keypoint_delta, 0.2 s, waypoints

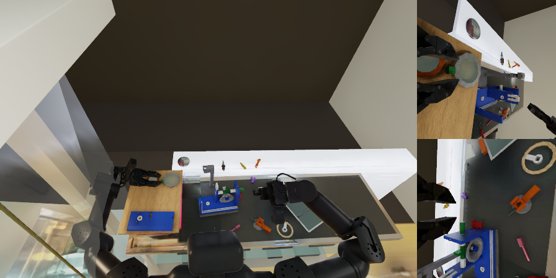R 278 966 535, -10 85 51, -99 -2 -16, 28. L -265 1034 645, 85 50 20, 23 1 -97, 41. Camera 1179, 1 73 68, 100 -2 0

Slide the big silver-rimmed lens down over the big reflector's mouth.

R500500499505500503496500501 L510506500501500496499500504
